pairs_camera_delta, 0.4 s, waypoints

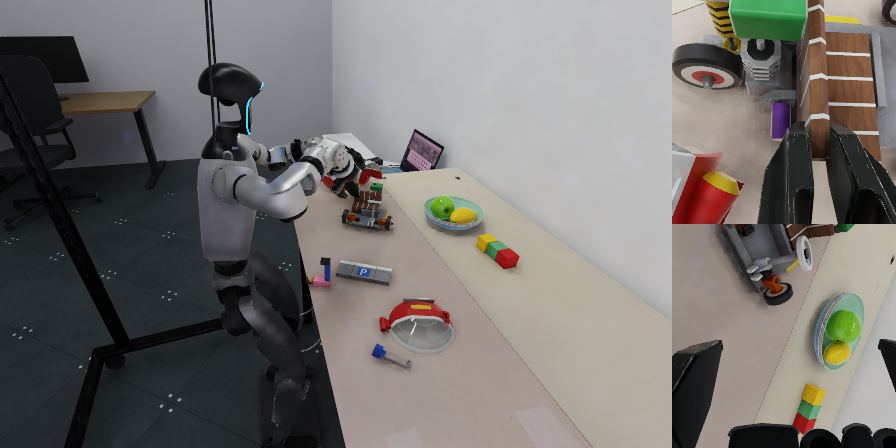R 47 -109 890, 36 31 88, 52 -85 9, 81. L 74 -100 1158, 66 73 18, -25 44 -86, 9. Camera 587, 0 -85 -53

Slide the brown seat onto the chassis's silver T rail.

R: position x=+0 y=+0 z=+0 rotation rx=-0.1 ry=+0.1 rz=+0.0 grip=+1 | L: position x=+15 y=+3 z=-2 rotation rx=+0.2 ry=+0.4 rz=-0.1 grip=-9
